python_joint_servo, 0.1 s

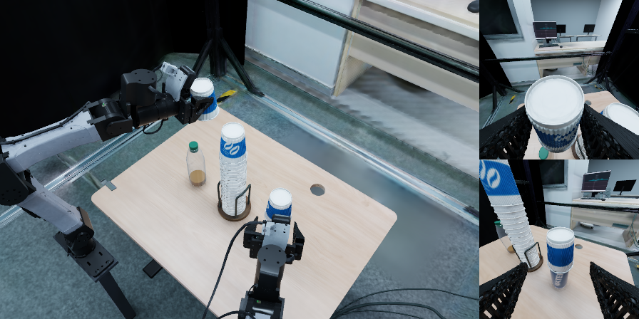R joints 30 65 27 27 -1 0, 327 -125 208, 85 49 -19, 50 -86 0, 93. L joints -20 75 78 -16 -10 -2, 411 190 394, 96 -17 -22, -18 -98 -1, 60. Camera -97 -363 1026, 49 41 -77, 65 -76 1
right.servo_j([0.516, 1.128, 0.465, 0.480, -0.026, 0.000])
right.gripper.move(0.093)
left.servo_j([-0.350, 1.304, 1.358, -0.271, -0.179, -0.040])
left.gripper.move(0.060)

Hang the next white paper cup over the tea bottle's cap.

left.servo_j([-0.288, 1.221, 1.146, -0.114, -0.096, -0.021])
left.gripper.move(0.058)
